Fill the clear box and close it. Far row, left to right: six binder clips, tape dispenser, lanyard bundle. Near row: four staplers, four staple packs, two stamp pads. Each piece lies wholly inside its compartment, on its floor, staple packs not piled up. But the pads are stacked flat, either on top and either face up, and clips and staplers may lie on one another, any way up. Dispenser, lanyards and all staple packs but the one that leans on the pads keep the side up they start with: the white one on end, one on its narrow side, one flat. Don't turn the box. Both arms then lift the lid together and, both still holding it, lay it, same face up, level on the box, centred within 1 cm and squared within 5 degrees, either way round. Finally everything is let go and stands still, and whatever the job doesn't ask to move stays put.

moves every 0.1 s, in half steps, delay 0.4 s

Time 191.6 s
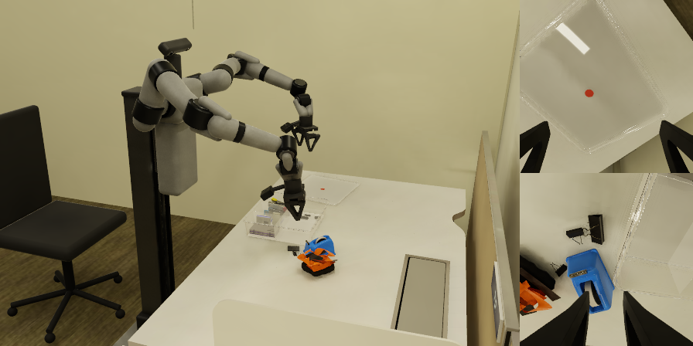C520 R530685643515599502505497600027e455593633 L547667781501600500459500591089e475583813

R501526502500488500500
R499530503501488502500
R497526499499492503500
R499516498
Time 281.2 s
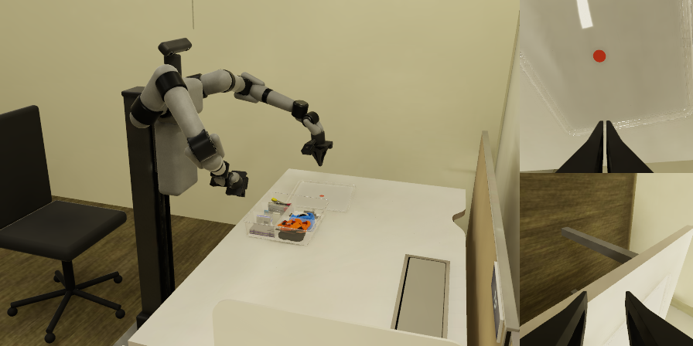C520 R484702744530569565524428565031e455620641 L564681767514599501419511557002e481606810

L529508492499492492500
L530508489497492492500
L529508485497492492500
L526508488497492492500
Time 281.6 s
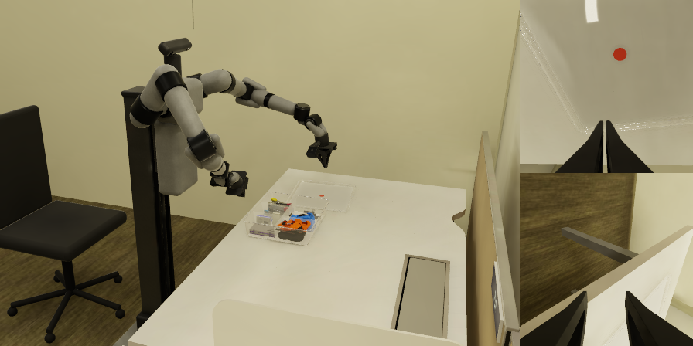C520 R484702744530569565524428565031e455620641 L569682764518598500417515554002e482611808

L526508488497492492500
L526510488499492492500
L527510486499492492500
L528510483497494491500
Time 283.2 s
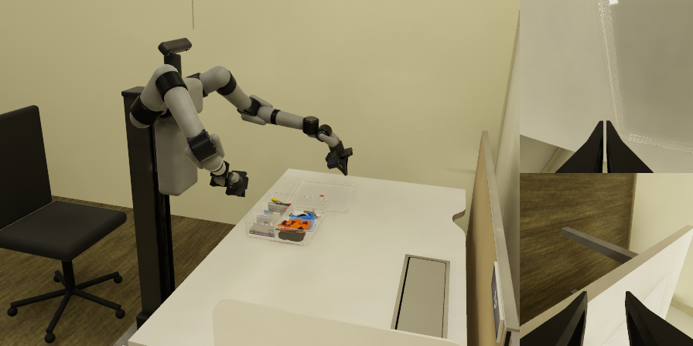C520 R484702744530569565524428565031e455620641 L589687755538593500414535539002e489626794

L516518492497496492500
L517522494498494494500
L515520494498494494500
L511512496498496494500
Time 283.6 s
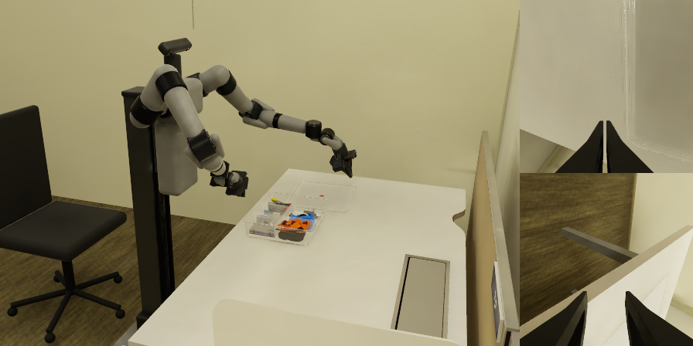C520 R484702744530569565524428565031e455620641 L593688752542591500415539535002e490628789

L508512497498496494500
L505516502499496496500
L503520503
L503520503499496498500
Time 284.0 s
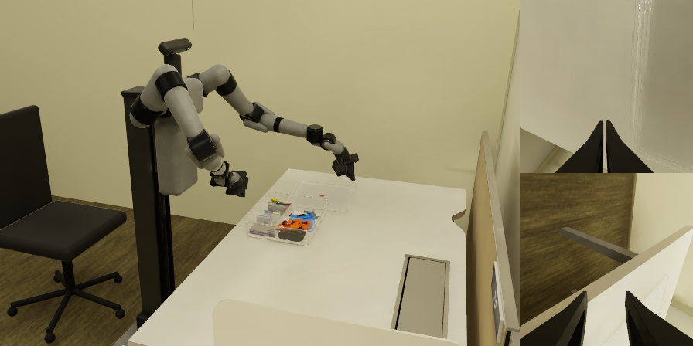C520 R484702744530569565524428565031e455620641 L596692750546589500416543532002e491631785

L503518501
L503516501499498496500
L501516504
L500516504499496498500
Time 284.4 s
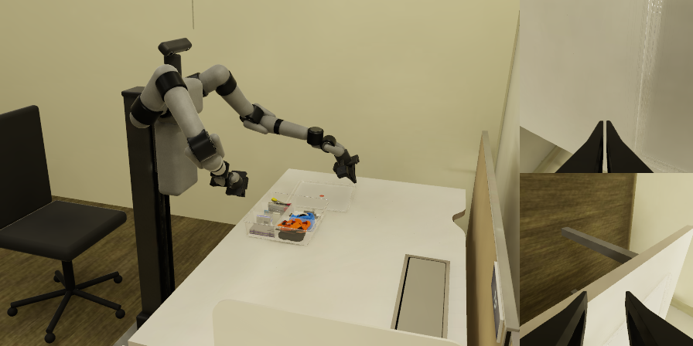C520 R484702744530569565524428565031e455620641 L597694750547588500416545530002e491631784

L501512504
L501512504
L503512508
L502512506
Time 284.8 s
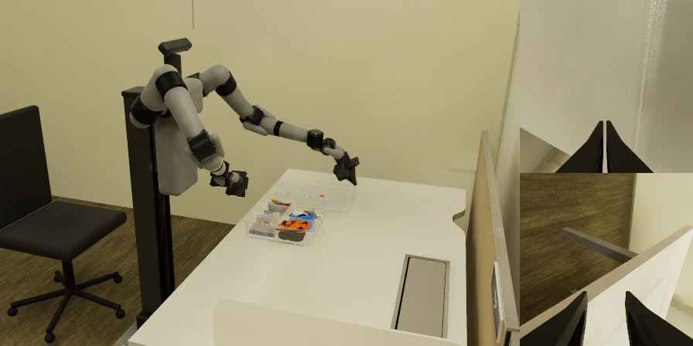C520 R484702744530569565524428565031e455620641 L597696749548588500416546529002e491633783

L502514506
L501514504
L501514504
L501512502
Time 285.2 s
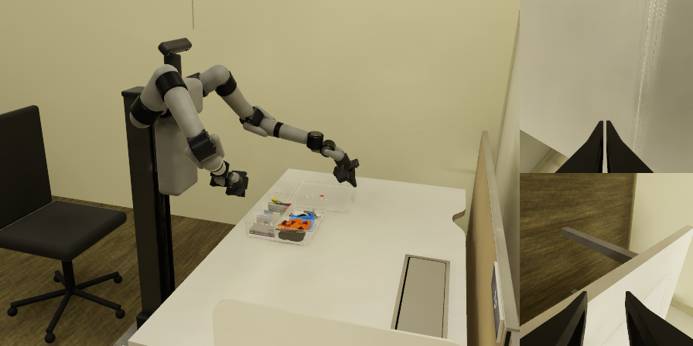C520 R484702744530569565524428565031e455620641 L597698750548588501416546528002e491633781

L501512502
L501508502
L501506504
L501502504
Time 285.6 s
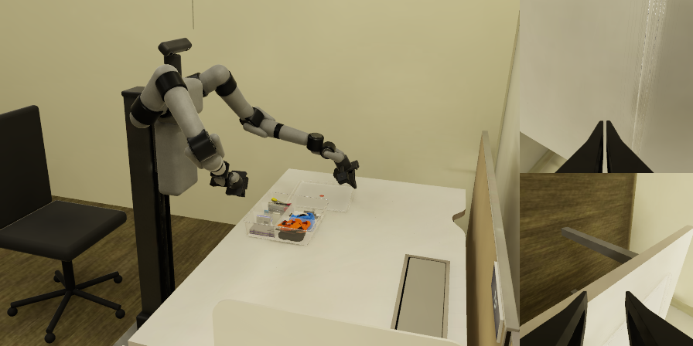C520 R484702744530569565524428565031e455620641 L598699750548587501416546528002e491634781

hold
hold
L501502502
hold
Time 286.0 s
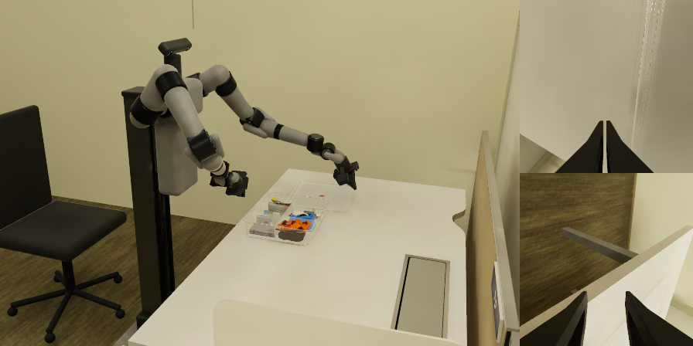C520 R484702744530569565524428565031e455620641 L598700750548587501416546528002e491634780

L499504503
hold
hold
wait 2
L500512500
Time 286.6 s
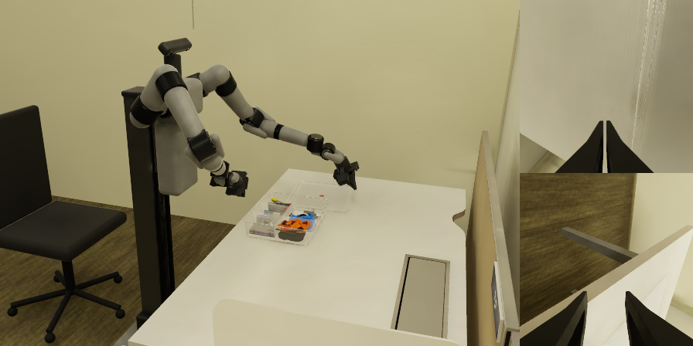C520 R484702744530569565524428565031e455620641 L598700750549587501416547528002e491634780

L500524500
L499526498
L500524494
L502524495
L500522496
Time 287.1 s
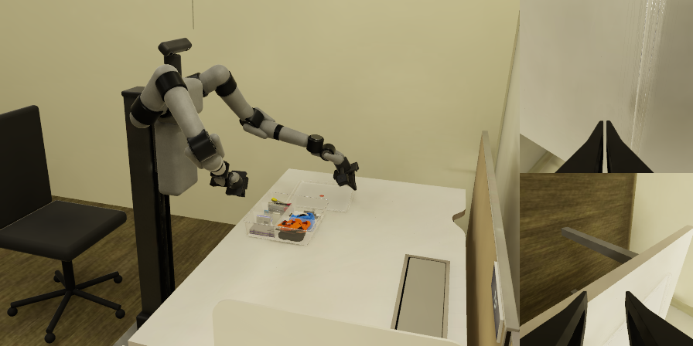C520 R484702744530569565524428565031e455620641 L598702750549587501416547528002e491635780

L502516493
L504510492
L502508495
L502504495
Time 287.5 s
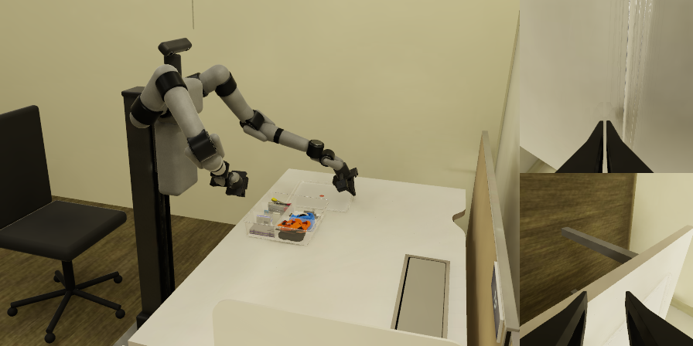C520 R484702744530569565524428565031e455620641 L597708751548588501416546528002e492636777

L500502496
L499502498
L493502498497500499500
L489502500
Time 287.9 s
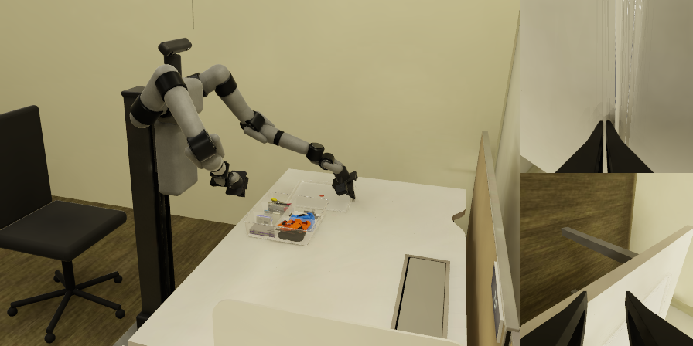C520 R484702744530569565524428565031e455620641 L597711751548588501416546528002e492637775

L482506498496502501500
L481504507
L473506508500500506500
L465506504500500511500
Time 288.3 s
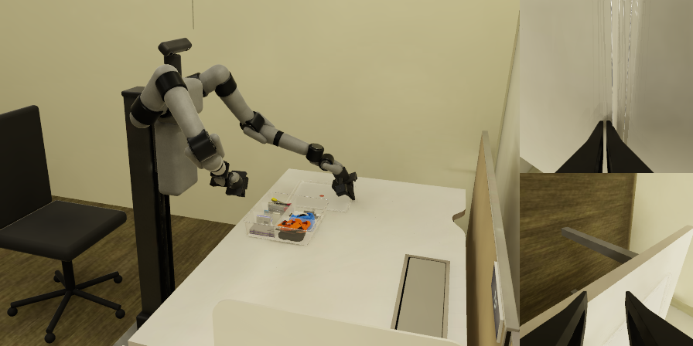C520 R484702744530569565524428565031e455620641 L596712749549587499416547528002e491637776

L465506504501500515500
L465508509503500514500
L465506509503500514500
L462508508503500514500
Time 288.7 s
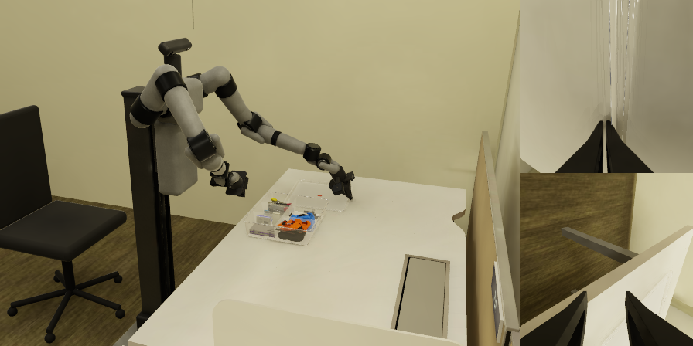C520 R484702744530569565524428565031e455620641 L593712750547588498415546528002e489638780

L470508507502500510500
L470506507502500510500
L466506506501500515500
L462508508501502515500
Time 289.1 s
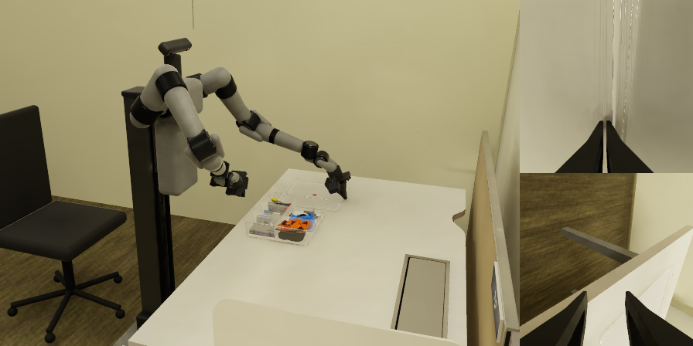C520 R484702744530569565524428565031e455620641 L588712752541591499413540529002e488637783

L464506507502502512500
L462508508503502514500
L460506506501500515500
L462504508501500515500
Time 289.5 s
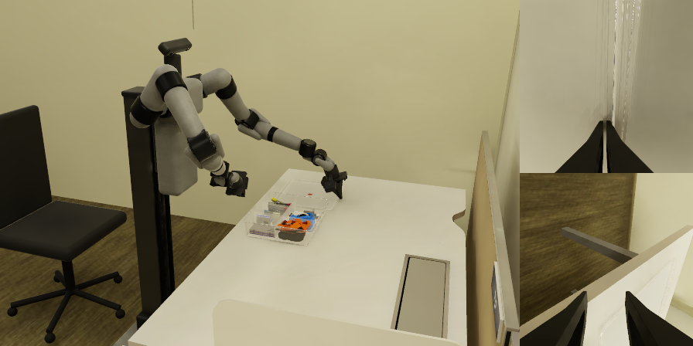C520 R484702744530569565524428565031e455620641 L583712753535594499411534530002e486637787

L462506508501500515500
L462506508500500513500
L462506508500500513500
L460506508503502514500
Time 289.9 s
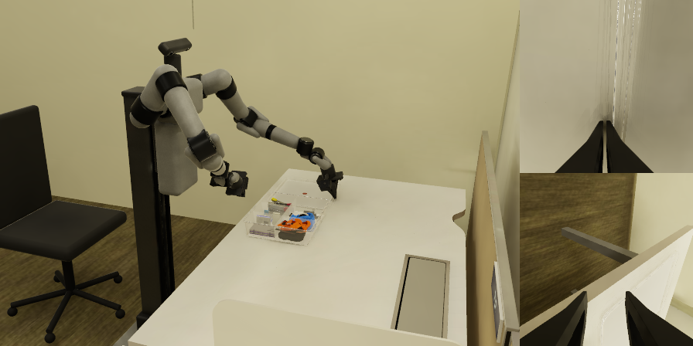C520 R484702744530569565524428565031e455620641 L577712755528596499409527531002e485635791

L462506508503502514500
L462504506501500515500
L460506508501500515500
L460506506500500513500
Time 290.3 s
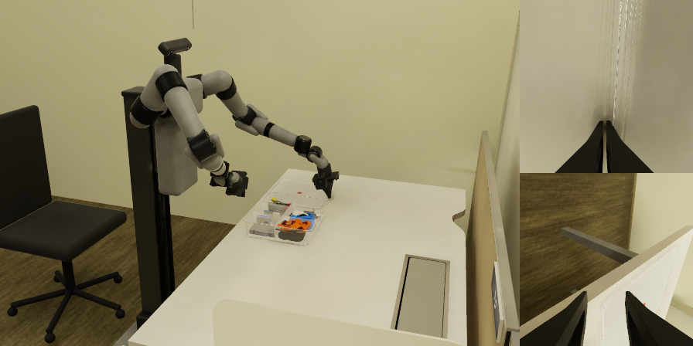C520 R484702744530569565524428565031e455620641 L572712756521598499407520532002e483634794

L462506506500502513500
L462506506501502515500
L460504508501502515500
L458504507499502515500
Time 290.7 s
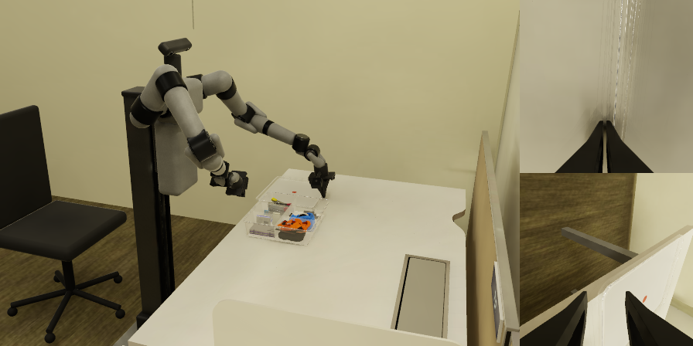C520 R484702744530569565524428565031e455620641 L566713758514599500406513533002e482632797

L469506503500502511500
L472504504501502508500
L465504504501502508500
L470506505501500508500
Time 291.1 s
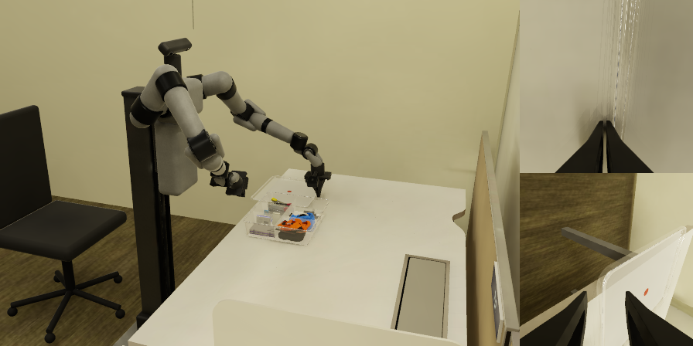C520 R484702744530569565524428565031e455620641 L560713759507600500406507533002e481630799

L482494502500500506500
L489480500500502504500
L494470500
L496474500
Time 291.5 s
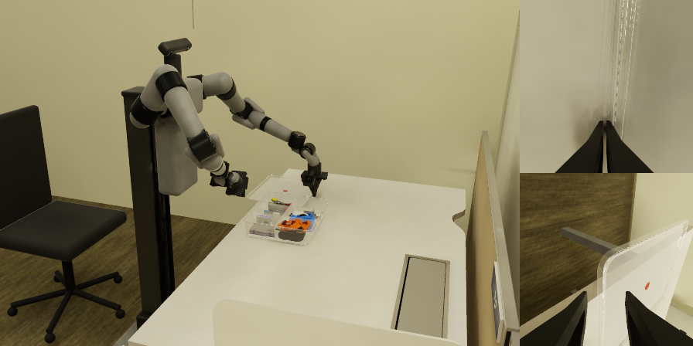C520 R484702744530569565524428565031e455620641 L556713760503600500406503535002e480629801

L499474503501504502530
L500470504501506502530
L500464506500508500518
L500462504500510500500
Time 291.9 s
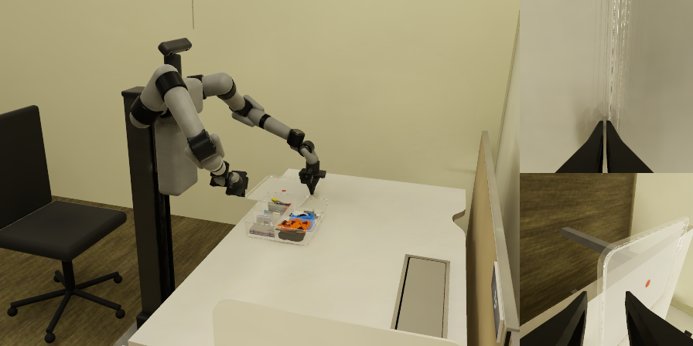C520 R484702744530569565524428565031e455620641 L554710761501600499407501536002e480626803

L498470505501508502500
L496472506501508502500
L494470507501510502500
L495468510500510500500
